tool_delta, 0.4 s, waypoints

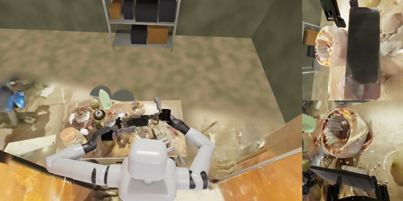R -21 1213 590, -53 78 32, 84 54 8, 62. L -215 1236 563, 17 69 70, 13 69 -71, 0. Camera 1319, 1 85 53, 100 -2 0

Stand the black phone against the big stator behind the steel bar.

R506501496507520490498 L524492519522508509500
